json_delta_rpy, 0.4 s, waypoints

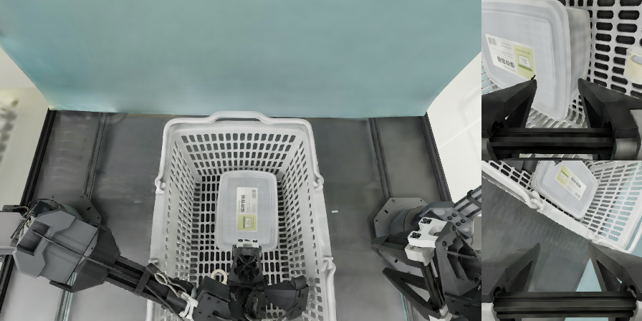R -98 -220 369, 31 53 -79, 70 43 57, 47. L -59 -17 109, 64 -4 -76, -76 4 -65, 43. Camera -142 8 840, 40 -2 -92, 0 -100 2

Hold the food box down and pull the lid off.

{"right": {"position": {"x": 0.7, "y": 0.3, "z": 0.0}, "rotation": {"roll": 0.0, "pitch": 0.0, "yaw": -0.2}, "grip": 0.72}, "left": {"position": {"x": 16.5, "y": -1.1, "z": -17.7}, "rotation": {"roll": 0.3, "pitch": -0.3, "yaw": 0.6}, "grip": 0.66}}
